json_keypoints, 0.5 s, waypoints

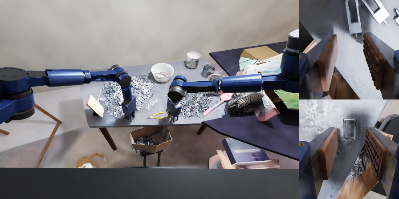R 456 -136 29, 0 0 -100, -90 -44 0, 29. L 463 118 30, 0 1 -100, 89 -46 0, 26. Base. Camera 22 2 757, 63 0 -77, 0 -100 0
{"right": {"points": [455.6, -135.2, 149.3, 477.9, -125.1, 29.3, 434.0, -146.3, 29.3]}, "left": {"points": [462.9, 116.6, 150.0, 483.3, 106.8, 30.0, 442.5, 128.2, 30.1]}, "base": [0.0, 0.0, 0.000]}

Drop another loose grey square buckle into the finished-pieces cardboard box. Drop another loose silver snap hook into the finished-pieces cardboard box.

{"right": {"points": [460.7, -140.7, 140.7, 482.9, -130.4, 20.7, 438.7, -151.9, 20.7]}, "left": {"points": [469.2, 120.8, 140.3, 488.3, 108.0, 20.1, 450.0, 135.5, 20.4]}, "base": [-0.1, 0.0, 0.000]}
